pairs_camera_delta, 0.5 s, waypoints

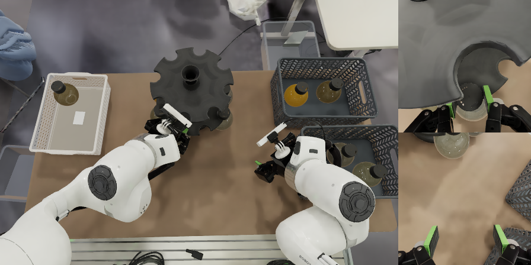R 213 67 773, -19 -16 97, 78 -63 5, 85. L -67 -15 790, 37 -34 87, 82 56 -13, 41. Camera 862, 0 -32 -95

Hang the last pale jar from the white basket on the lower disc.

R: grip=-1 | L: position x=-31 y=-21 z=+5 rotation rx=+0.2 ry=-1.0 rz=-3.0 grip=-10
